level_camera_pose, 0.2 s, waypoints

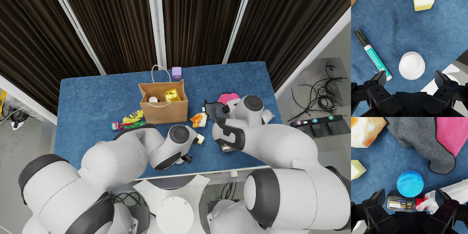R 256 1062 340, -2 100 1, 95 2 32, 84. L 0 1075 231, -1 100 1, 75 2 -66, 82. Camera 1165, -1 93 36, 100 1 0
R564766335498600501595502532084 L500769308499600501575502434082

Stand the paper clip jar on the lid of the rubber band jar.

R564779334499600500594500533084 L500779307499600500576500435082
